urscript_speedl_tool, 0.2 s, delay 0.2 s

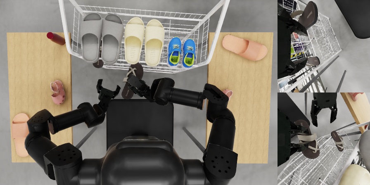R -54 1234 -8, -42 87 27, 65 9 75, 24. L -195 1271 -3, 8 78 62, -91 -20 37, 94. Camera 1109, -1 100 -6, 100 1 0

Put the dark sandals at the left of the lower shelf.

speedl(in_tool([0.000, 0.000, 0.000, 0.00, 0.00, 0.00]), a=5) # right
rq_move(255) # right
speedl(in_tool([0.020, -0.136, -0.042, 0.21, 0.02, -0.11]), a=5) # left
rq_move(0) # left
